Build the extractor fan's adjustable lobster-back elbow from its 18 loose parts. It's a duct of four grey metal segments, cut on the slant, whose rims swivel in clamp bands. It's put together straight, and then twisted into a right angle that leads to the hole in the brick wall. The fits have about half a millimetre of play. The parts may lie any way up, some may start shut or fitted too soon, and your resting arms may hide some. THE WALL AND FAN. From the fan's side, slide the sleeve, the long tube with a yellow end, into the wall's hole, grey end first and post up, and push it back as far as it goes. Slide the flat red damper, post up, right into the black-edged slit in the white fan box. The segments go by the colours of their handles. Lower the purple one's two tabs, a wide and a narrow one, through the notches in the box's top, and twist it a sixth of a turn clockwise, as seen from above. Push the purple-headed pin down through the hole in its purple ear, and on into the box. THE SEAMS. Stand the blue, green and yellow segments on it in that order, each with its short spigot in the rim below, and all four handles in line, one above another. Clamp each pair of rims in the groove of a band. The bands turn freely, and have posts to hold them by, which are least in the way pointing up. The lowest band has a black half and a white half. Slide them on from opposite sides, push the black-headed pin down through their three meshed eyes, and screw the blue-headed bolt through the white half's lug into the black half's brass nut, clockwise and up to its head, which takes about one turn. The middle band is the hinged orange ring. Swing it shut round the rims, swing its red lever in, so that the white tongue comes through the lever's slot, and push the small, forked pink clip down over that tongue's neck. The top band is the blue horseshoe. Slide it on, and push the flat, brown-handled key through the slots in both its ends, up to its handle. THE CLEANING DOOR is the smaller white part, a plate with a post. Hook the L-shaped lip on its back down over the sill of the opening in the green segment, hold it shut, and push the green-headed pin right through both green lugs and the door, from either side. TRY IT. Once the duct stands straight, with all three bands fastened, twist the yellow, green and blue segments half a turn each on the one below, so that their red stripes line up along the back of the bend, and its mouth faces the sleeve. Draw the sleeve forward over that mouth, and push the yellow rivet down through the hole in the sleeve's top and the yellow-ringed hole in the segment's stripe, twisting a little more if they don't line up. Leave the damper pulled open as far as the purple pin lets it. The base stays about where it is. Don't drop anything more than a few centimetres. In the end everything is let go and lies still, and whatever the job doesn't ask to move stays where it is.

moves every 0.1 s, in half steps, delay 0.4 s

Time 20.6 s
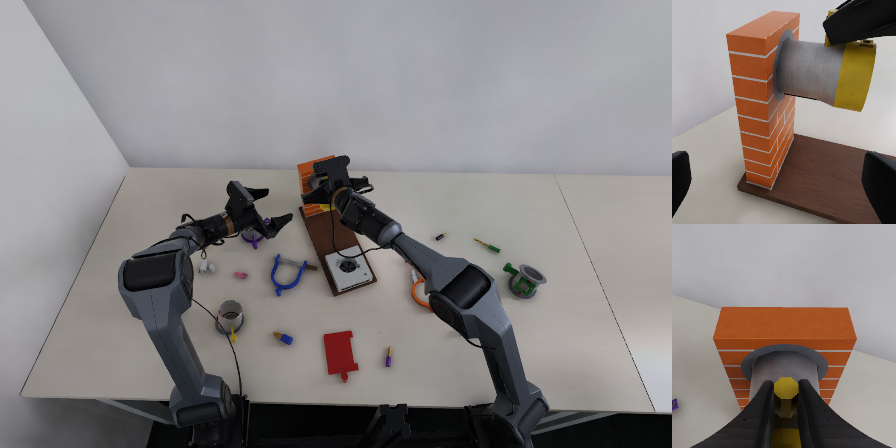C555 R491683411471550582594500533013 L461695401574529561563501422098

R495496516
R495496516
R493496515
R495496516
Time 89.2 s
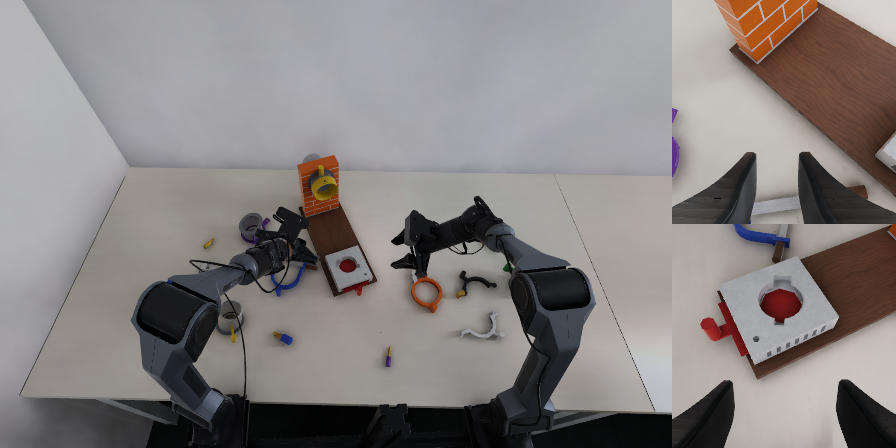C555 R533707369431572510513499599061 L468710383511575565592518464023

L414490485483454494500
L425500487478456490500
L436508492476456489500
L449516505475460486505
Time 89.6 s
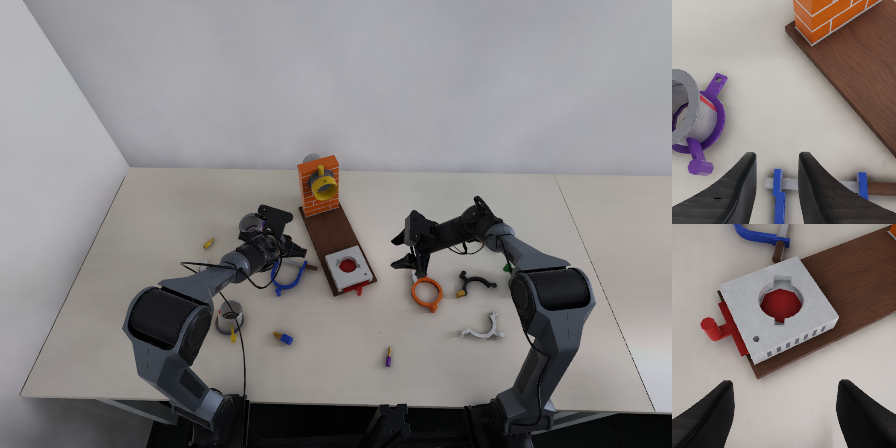C555 R533707369431572510513499599061 L457709382499579561597515482023

L461524513475466486506
L472522513480474487500
L480520513483480489505
L484516514487484491500
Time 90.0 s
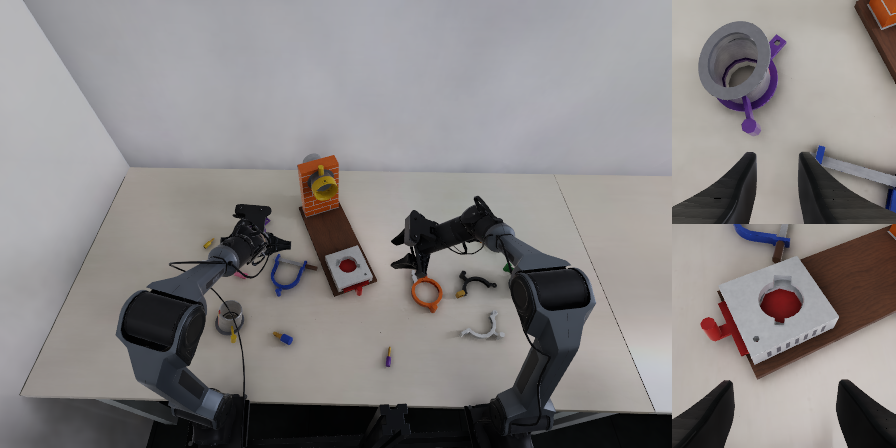C555 R533707369431572510513499599061 L447709380491586550600509504025

L487514513488488492500
L490514512490488493500
L490512512492490495500
L490512512492490495500
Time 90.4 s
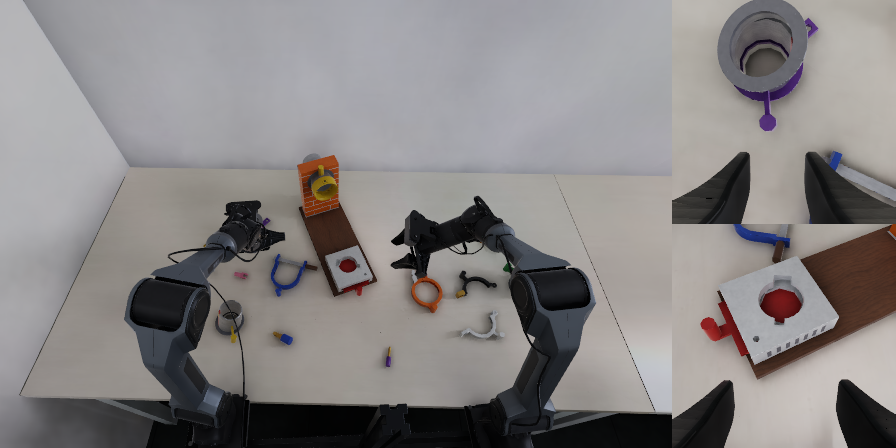C555 R533707369431572510513499599061 L444714383491591540599503516032

L488512511492490495500
L491508506493492496500
L493502503495494497500
L494500501
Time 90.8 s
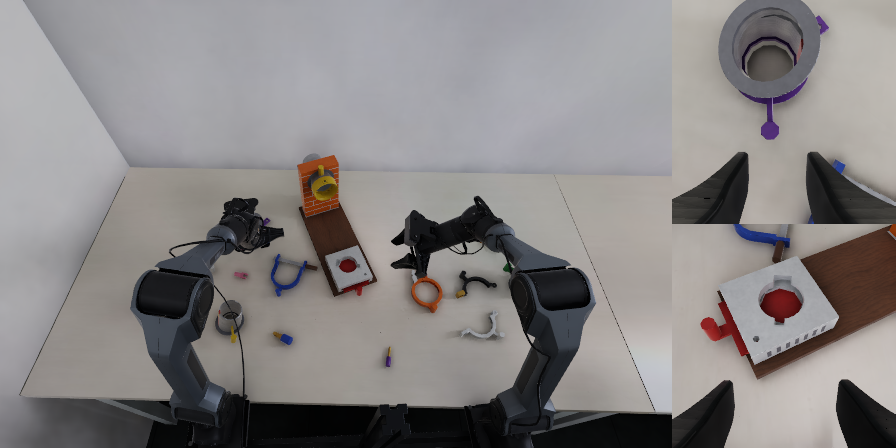C555 R533707369431572510513499599061 L443716385492593536598501520032

L493498503
L492500502
L492500502
L494500501
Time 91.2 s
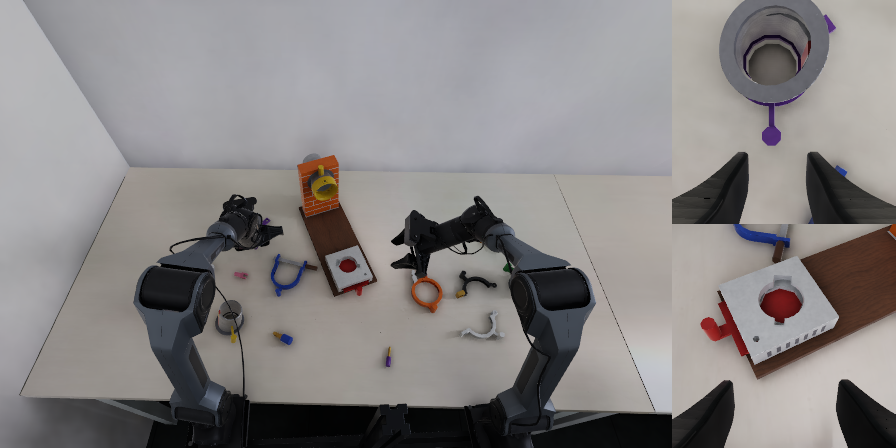C555 R533707369431572510513499599061 L443717385493594535598500522032

hold
hold
hold
hold
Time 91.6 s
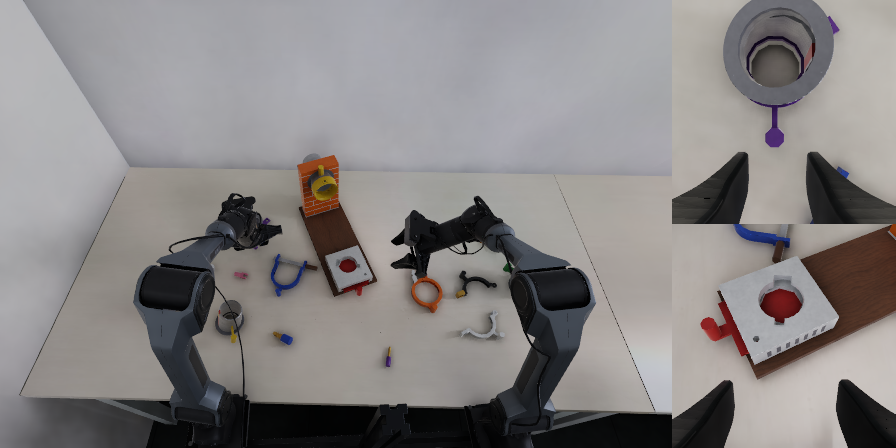C555 R533707369431572510513499599061 L442717385492594534597500523032

L497518508
L496532514502500501500
L496532514
L498528518504500500495
L497524515504500500495
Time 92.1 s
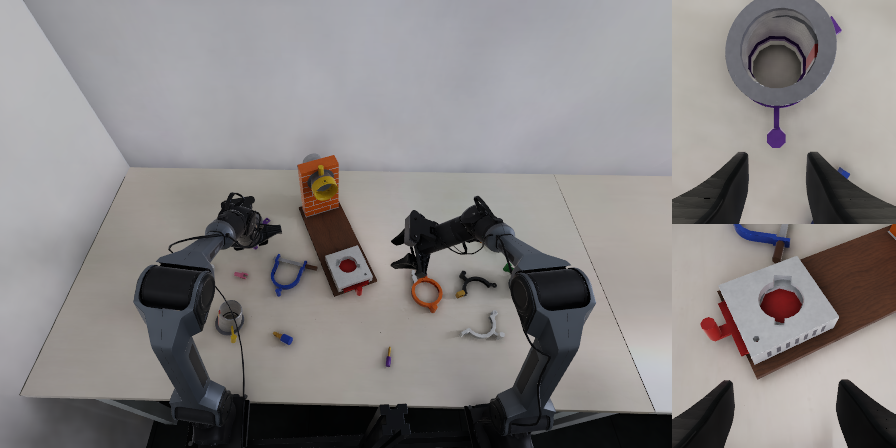C555 R533707369431572510513499599061 L442718385492594532597500523032

L496524514
L497516512
L498514511
L498512511
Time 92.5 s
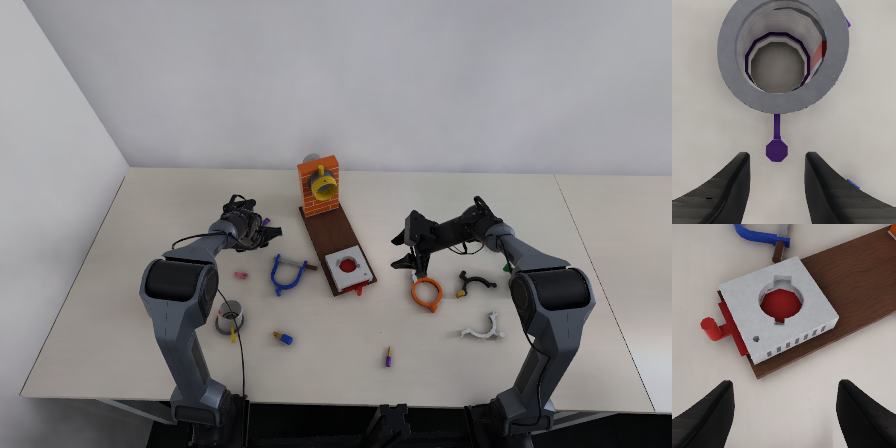C555 R533707369431572510513499599061 L441723387492594532597500523028

L499514513
L499514513
L500510512
L500504512
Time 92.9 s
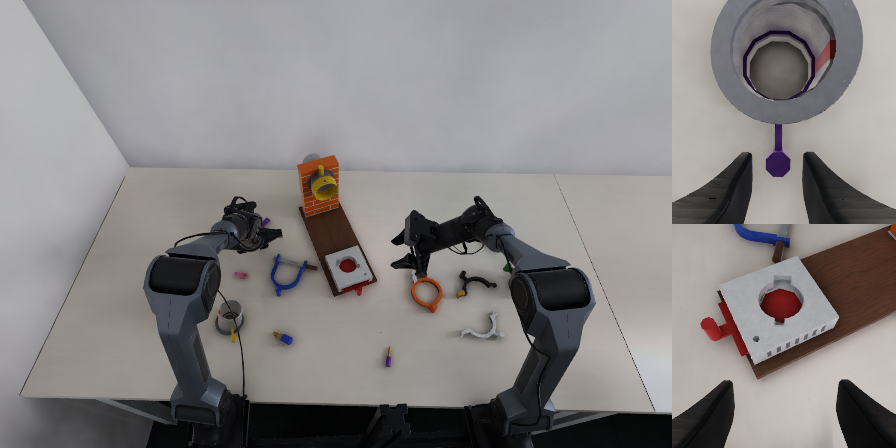C555 R533707369431572510513499599061 L441726388492594532597500524028

L500498512506502502500
L501496510506502502500
L499496509
L500496507
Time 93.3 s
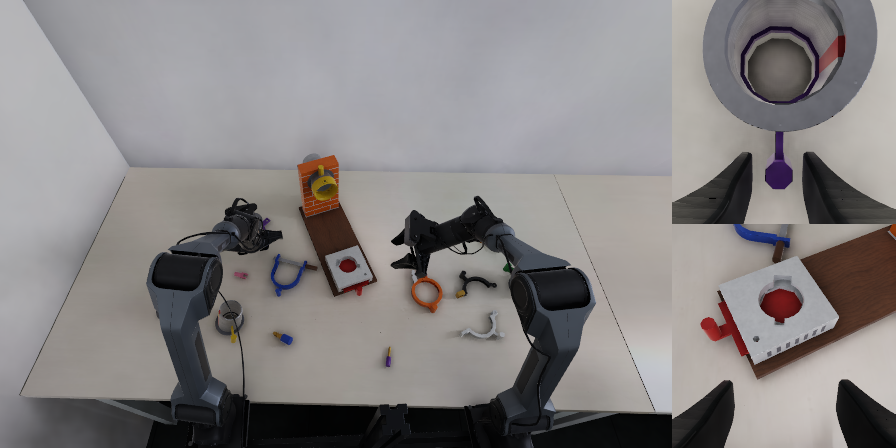C555 R533707369431572510513499599061 L441728388492594532597500524028

L501498506
hold
hold
hold
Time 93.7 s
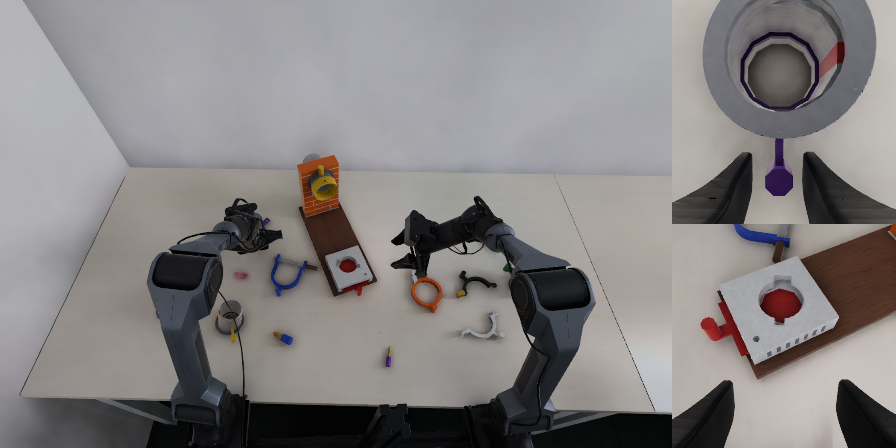C555 R533707369431572510513499599061 L441728390492594534597500523028

L499500497500500500478
L499500497500500500478
L499502497498500499491
L499500497498500499494
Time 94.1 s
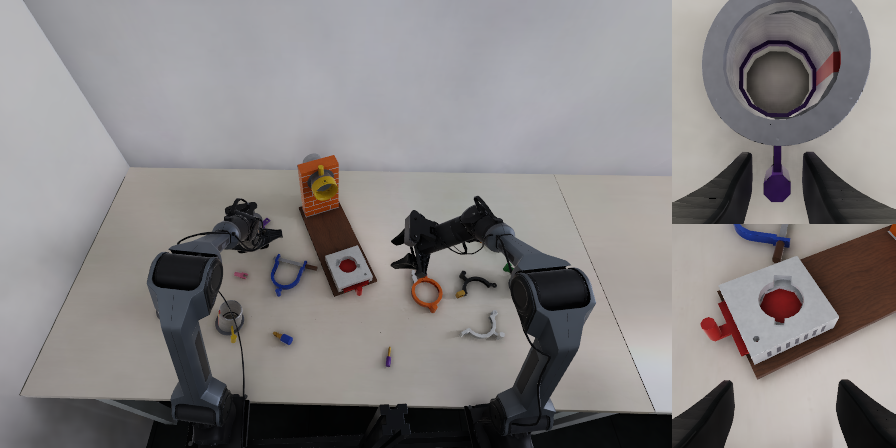C555 R533707369431572510513499599061 L441728390492593535597500523028

L502500497500500500494
L499502497500500500494
hold
hold
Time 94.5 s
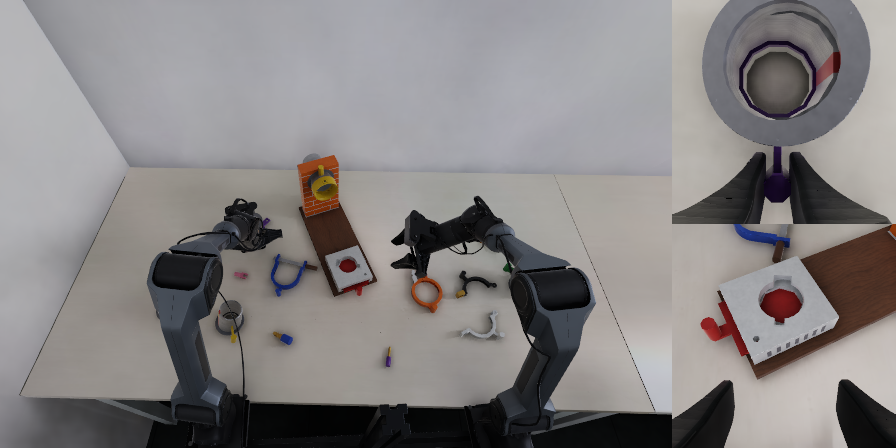C555 R533707369431572510513499599061 L441728390492593535597500523013

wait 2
L514472497
L526442493498504499490
L551442490498508499490
L578448493503514499490
L589462496503516499490
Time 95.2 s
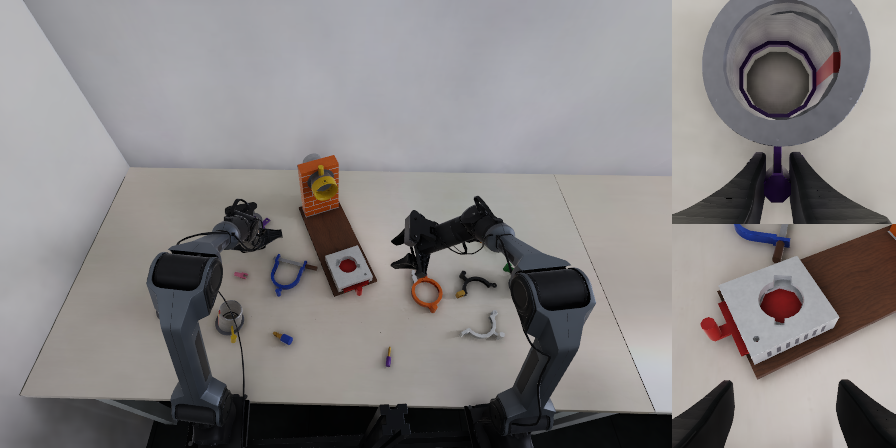C555 R533707369431572510513499599061 L440728390492593535597500523013

L590470489504514498490
L587472487504512498490
L588472486506512499490
L586474482506514499490
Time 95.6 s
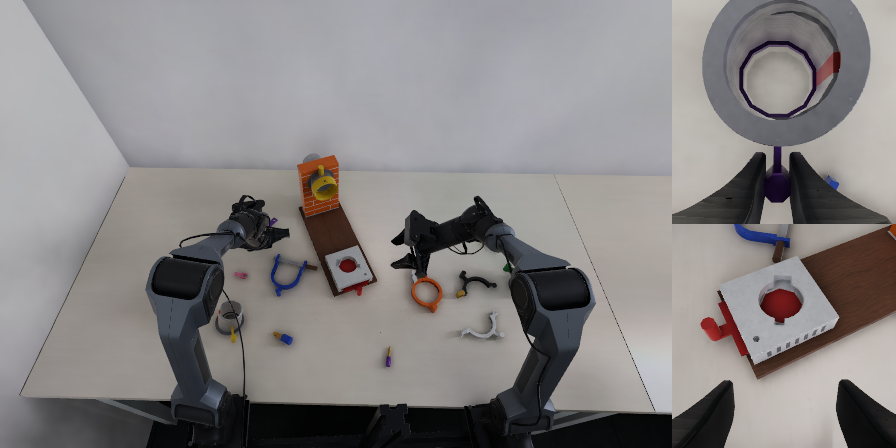C555 R533707369431572510513499599061 L450722386494594532599501517013

L585474479506514499490
L583472478506514499490
L582474472504514500490
L582474470504514500490
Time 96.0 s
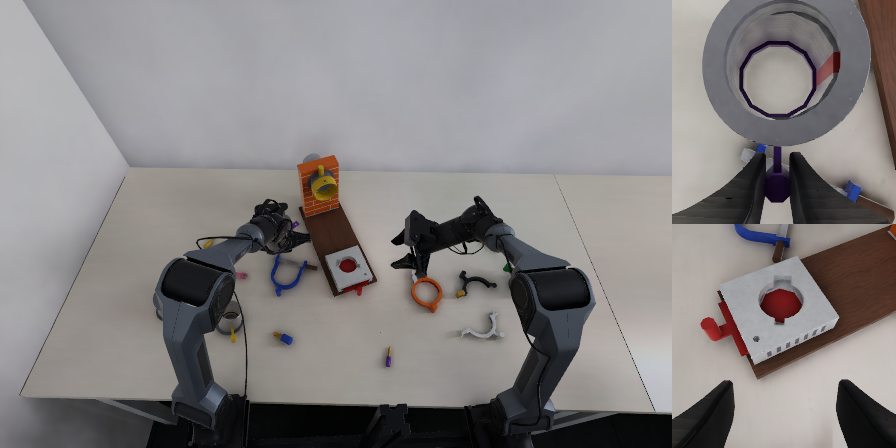C555 R533707369431572510513499599061 L464721382497595532600501509013

L582472470506514499490
L581470467506514499490
L579470463506514499490
L577470462506514499490
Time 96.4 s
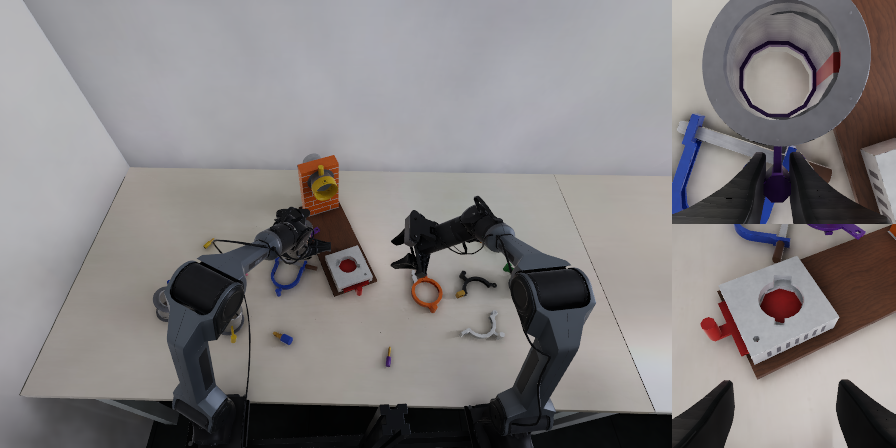C555 R533707369431572510513499599061 L477719376499595532600501501013

L571472460505512496490
L563472465505510496490
L553474470507510497490
L544476476506508499490
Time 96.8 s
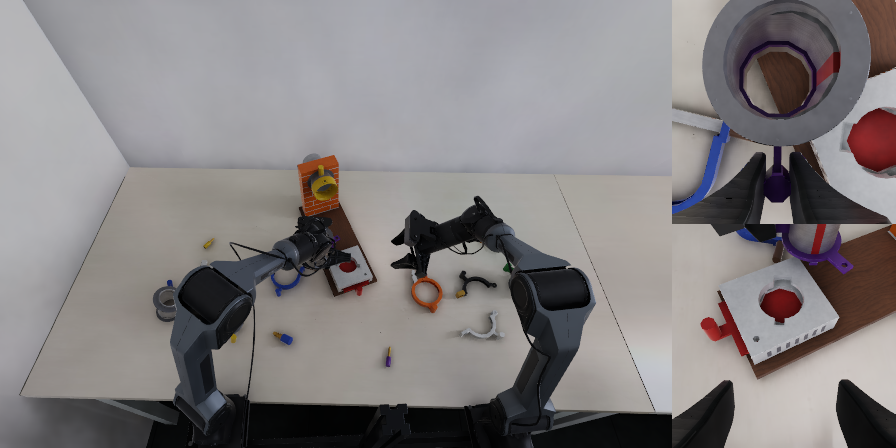C555 R533707369431572510513499599061 L489718369501595533600501492013

L535476482506506499490
L525478490
L522484495
L520488499504502498490
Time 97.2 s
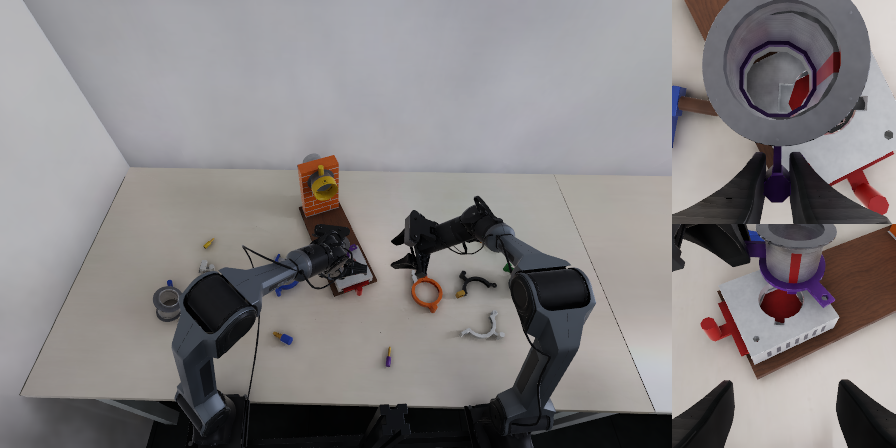C555 R533707369431572510513499599061 L497717362504594533599501486013

L520492499
L518496498504504498490
L518500498504504498490
L518504498504504498490
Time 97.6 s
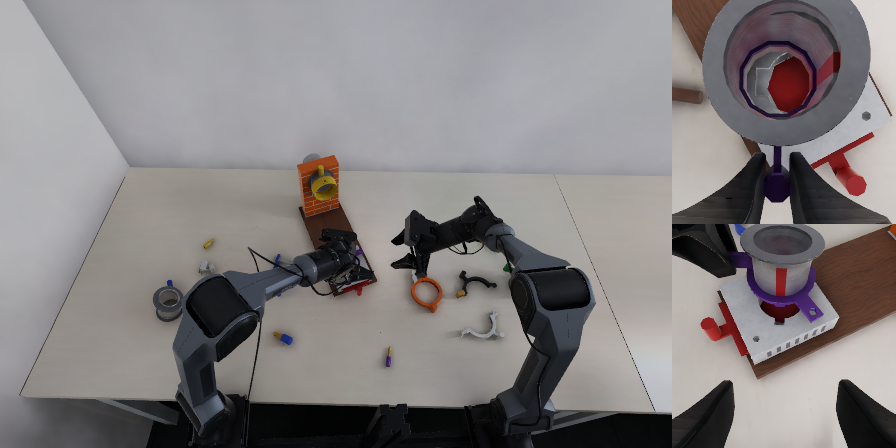C555 R533707369431572510513499599061 L500716359504594533599501485013

L517504499
L514502500
L512498503
L511496505
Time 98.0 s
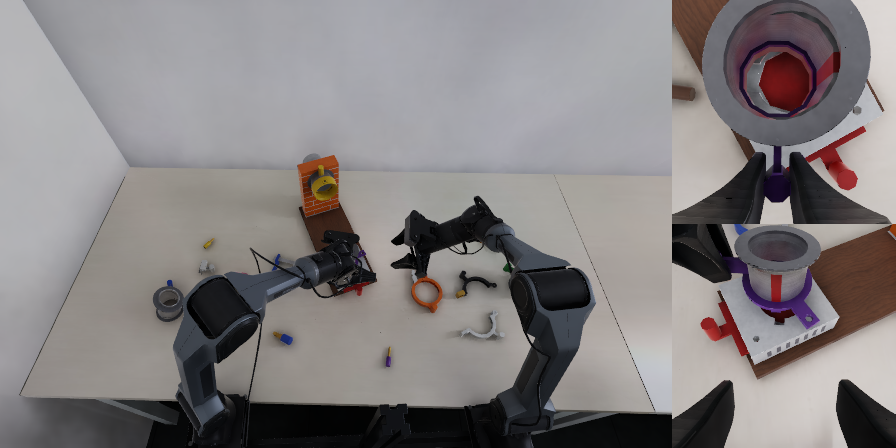C555 R533707369431572510513499599061 L501717358505594533599501484013

L511496505
L511496505
L509494504
L508494505
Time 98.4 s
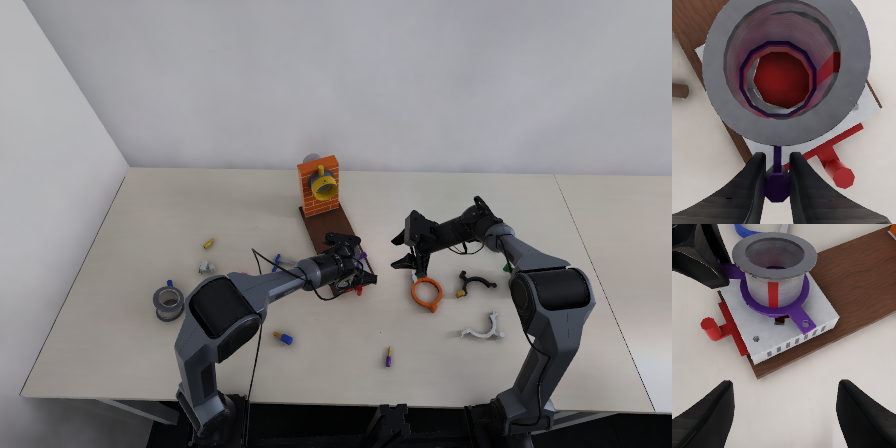C555 R533707369431572510513499599061 L502718358505594533599501483013

L507494504
L505496503
L502496501
hold
hold
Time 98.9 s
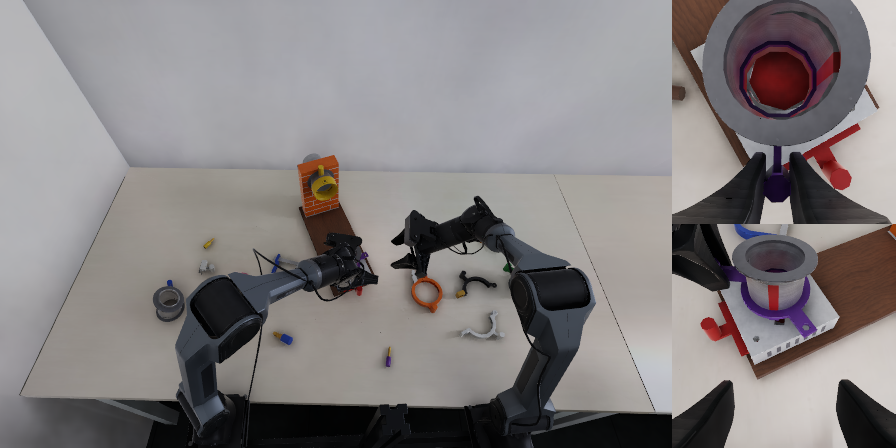C555 R533707369431572510513499599061 L503717358505594534598501483013

L500504504
L499508509
L500508507
L498506506
L497502505
L495500504
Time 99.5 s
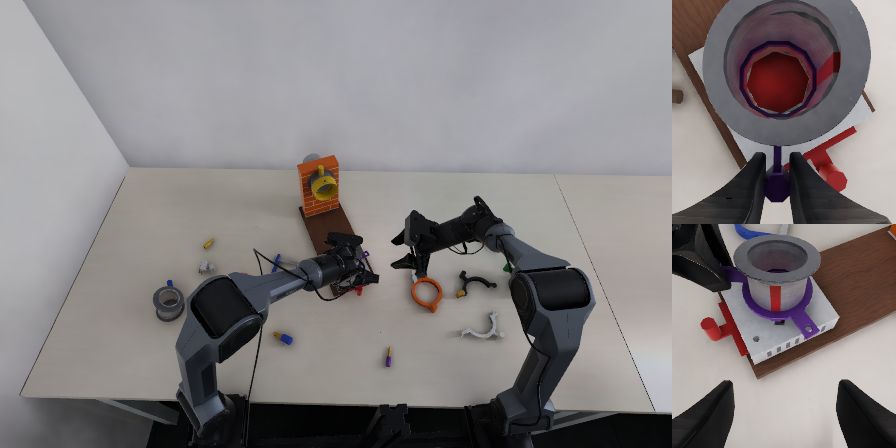C555 R533707369431572510513499599061 L503718359506594535598500483013

L495500504
L496500502
L496500502
hold
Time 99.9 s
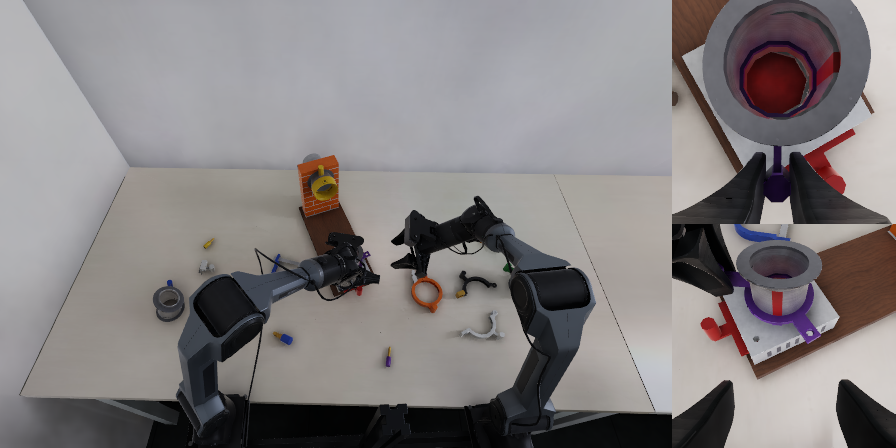C555 R533707369431572510513499599061 L503718359506594535598500483013

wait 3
L500504500
L500508500
L500510500
L498512499
L497514498
L495514497
L493514496
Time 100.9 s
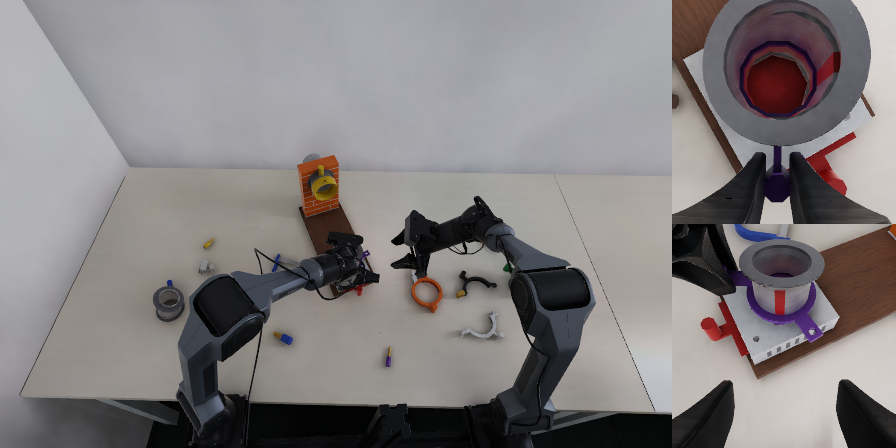C555 R533707369431572510513499599061 L504718360506593535598500482013

L493512496
L493510493
L493510493
L493510493
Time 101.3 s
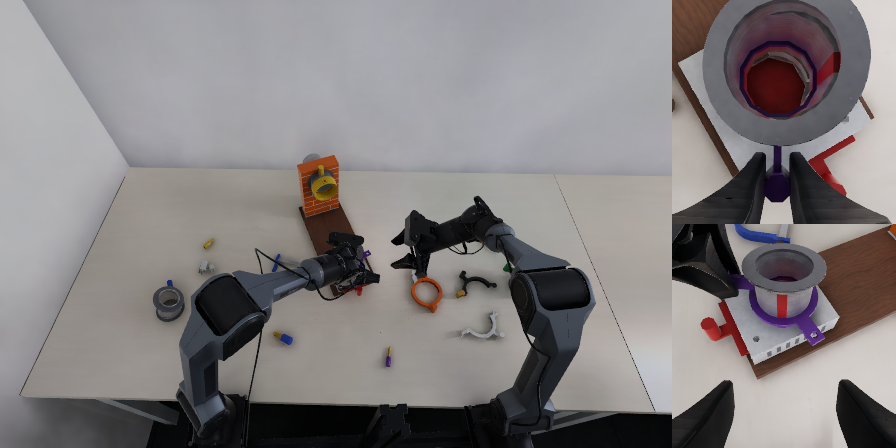C555 R533707369431572510513499599061 L504719360507593536598500481013

L493510493
L493510493
L500500500500500500490
hold
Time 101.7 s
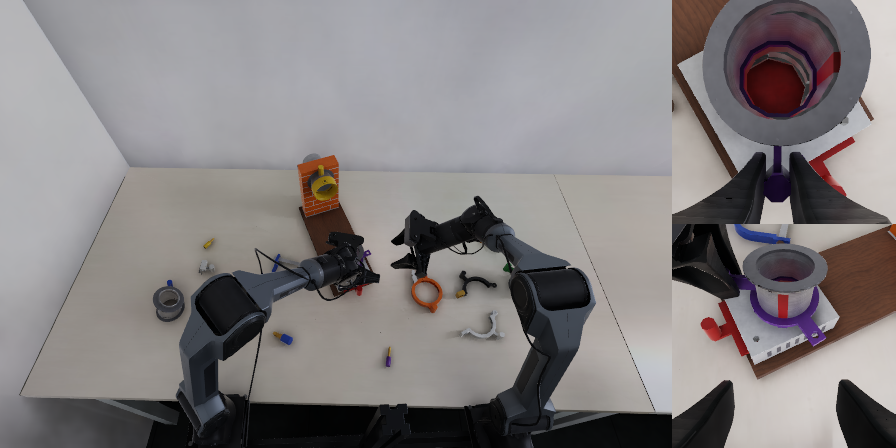C555 R533707369431572510513499599061 L504719360507593536598499482013

hold
hold
L498496496
L497490491498500503490
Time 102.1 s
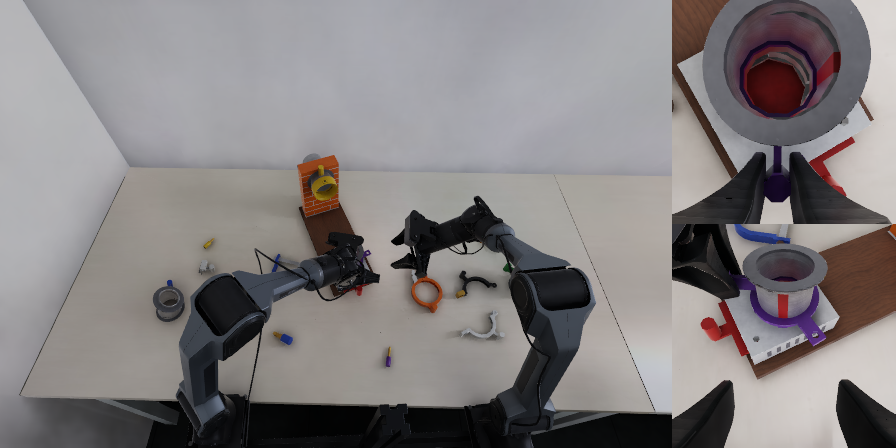C555 R533707369431572510513499599061 L504719360507593536598499482013

L497490491
L497490493
L498490496
L500492496
L500490496
L499490497
L502492497
L506492499
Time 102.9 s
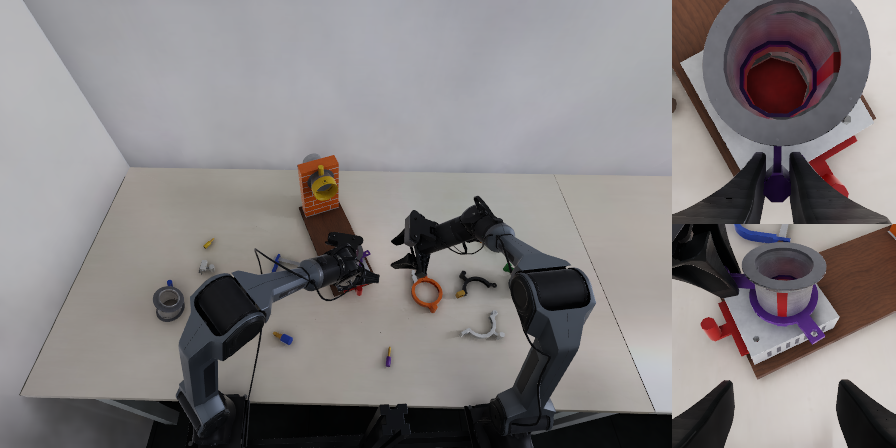C555 R533707369431572510513499599061 L503719360507593536598500482013

L506492502
L506492502
L505494503
L505494503
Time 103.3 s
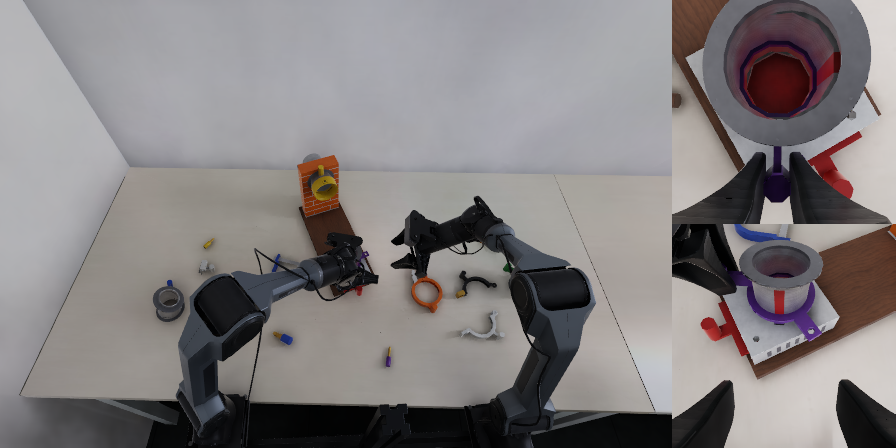C555 R533707369431572510513499599061 L503719359505594535598501482013

L505496503
L505496503
L505498503
L503498502
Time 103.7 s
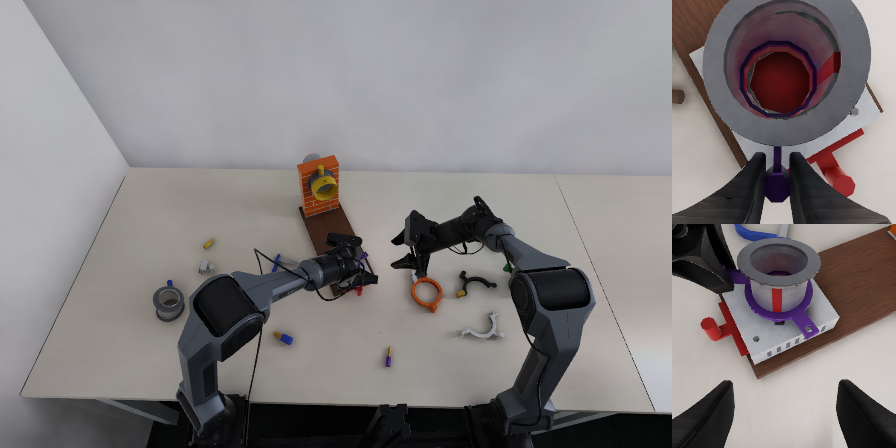C555 R533707369431572510513499599061 L502719359505594534599501483013

hold
hold
L503500502
L503502502
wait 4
L500504500
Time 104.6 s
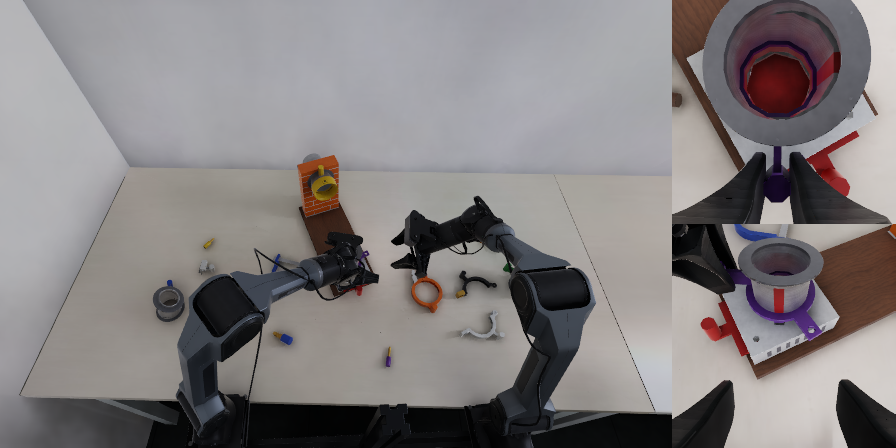C555 R533707369431572510513499599061 L503718359506594535598501483013

L500506500
L500508500
L500510500
L498512499
L497512501
L496510500
L496508500
L494508498
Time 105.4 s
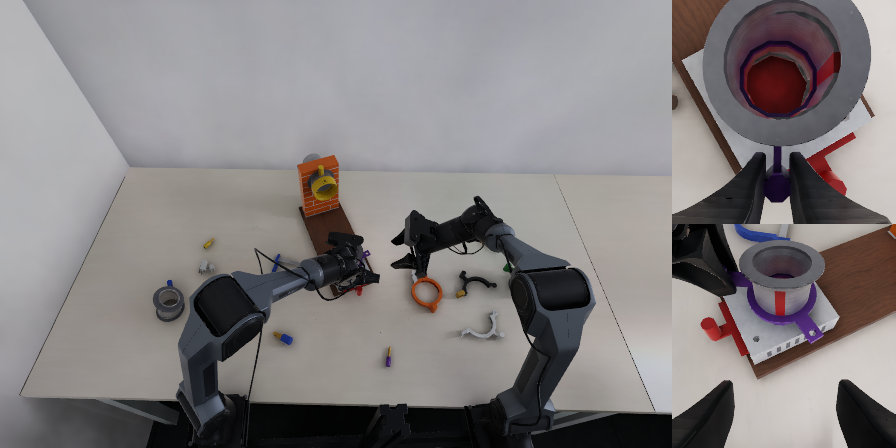C555 R533707369431572510513499599061 L504719359507593535598500482013

L494508498
L494508498
L494508498
L495506497
